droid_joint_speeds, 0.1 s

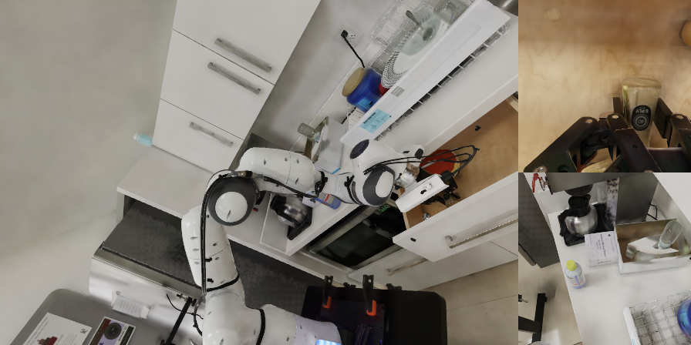R joints -38 50 6 -115 -13 166 -41, 488 -276 -135, 2 2 -100, -31 95 1, 34. Camera 0 -766 542, 49 86 -16, 30 -34 -89

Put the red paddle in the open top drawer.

[0.06, 0.00, -0.05, -0.01, -0.01, 0.01, 0.05, 0.45]
